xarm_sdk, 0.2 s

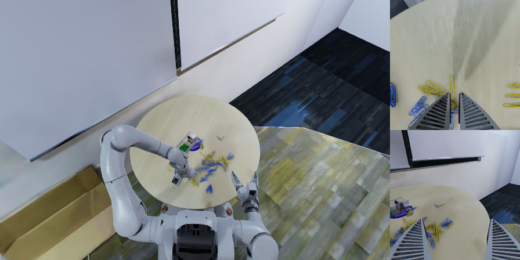R 363 -256 165, 94 1 -34, 0 -100 -1, 119. L 375 61 41, 16 -10 -98, 48 88 -1, 15. Camera -142 0 1317, 56 2 -83, 4 -100 0
right.set_servo_cartesian([363.0, -256.2, 165.0, -178.1, -70.4, -1.7])
right.set_gripper_position(844)
left.set_servo_cartesian([374.5, 60.6, 41.2, -179.6, 10.7, 151.2])
left.set_gripper_position(107)

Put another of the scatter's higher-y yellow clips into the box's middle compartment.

left.set_servo_cartesian([371.5, 61.6, 37.6, -180.1, 1.3, 150.6])
left.set_gripper_position(141)
